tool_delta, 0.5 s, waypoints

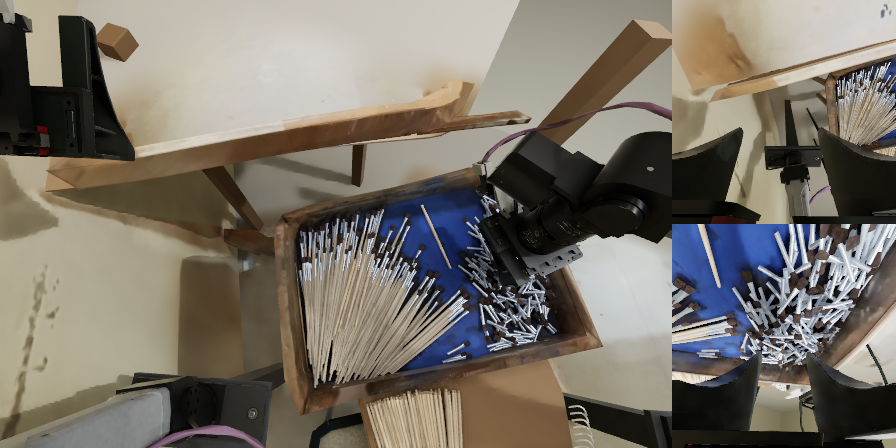R 269 505 103, -2 100 1, 92 1 39, 52. L -257 258 180, 4 88 48, 100 0 -8, 87. Camera 577, -3 94 34, 100 3 0

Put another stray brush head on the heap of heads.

R457399475499498498505 L500500500500500500500
